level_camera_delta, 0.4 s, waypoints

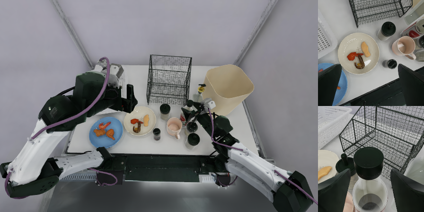R 145 629 376, -54 -5 84, 84 0 54, 61. L -138 477 322, 40 54 74, 91 -14 -39, 86. Camera 837, -1 86 51, 100 1 0

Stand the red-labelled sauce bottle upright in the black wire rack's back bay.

R500500500501500501495 L500500500500500500498
